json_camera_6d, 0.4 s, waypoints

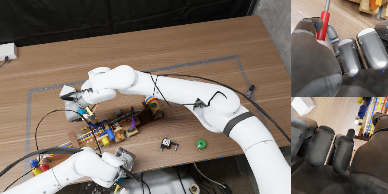R -215 84 1018, 28 23 93, 94 14 -32, 37, tips -64 -140 233, -61 -187 234, -30 -145 134, -9 -147 131, 10 -153 122. L -151 251 1072, -65 -21 73, 75 -1 66, 10, tips -56 159 220, -57 178 222, -30 153 127, -9 155 123, 10 161 115. Camera 1131, 0 -47 -88
{"right": {"position": [-0.215, 0.084, 1.018], "rotation": [0.205, -0.962, 0.180, 0.937, 0.140, -0.321], "gripper": 0.037, "thumb": [-0.064, -0.140, 0.233], "index": [-0.061, -0.187, 0.234], "middle": [-0.030, -0.145, 0.134], "ring": [-0.009, -0.147, 0.131], "little": [0.010, -0.153, 0.122]}, "left": {"position": [-0.151, 0.251, 1.072], "rotation": [0.132, -0.978, -0.161, 0.750, -0.007, 0.662], "gripper": 0.010, "thumb": [-0.056, 0.159, 0.220], "index": [-0.057, 0.178, 0.222], "middle": [-0.030, 0.153, 0.127], "ring": [-0.009, 0.155, 0.123], "little": [0.010, 0.161, 0.115]}}

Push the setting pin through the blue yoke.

{"right": {"position": [-0.224, 0.095, 1.033], "rotation": [0.200, -0.972, 0.123, 0.935, 0.152, -0.320], "gripper": 0.036, "thumb": [-0.064, -0.140, 0.233], "index": [-0.061, -0.187, 0.234], "middle": [-0.030, -0.145, 0.134], "ring": [-0.009, -0.147, 0.130], "little": [0.010, -0.154, 0.122]}, "left": {"position": [-0.151, 0.251, 1.072], "rotation": [0.132, -0.978, -0.161, 0.750, -0.008, 0.662], "gripper": 0.000, "thumb": [-0.056, 0.159, 0.220], "index": [-0.057, 0.178, 0.222], "middle": [-0.030, 0.153, 0.127], "ring": [-0.009, 0.155, 0.123], "little": [0.010, 0.161, 0.115]}}
